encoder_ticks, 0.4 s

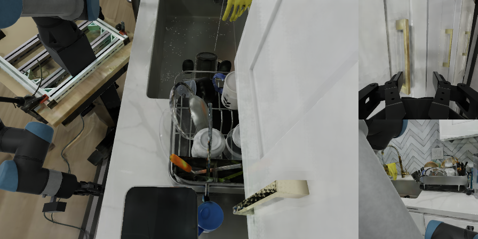R joints -236 -38 105 -152 -51 -7, 561 -313 115, 49 41 -77, -60 -48 -64, 50. Camera 866 -243 951, -30 34 -89, 75 66 -1
-638,1616,3242,319,1473,1967,50

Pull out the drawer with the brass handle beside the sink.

-616,1652,3217,288,1475,1997,50
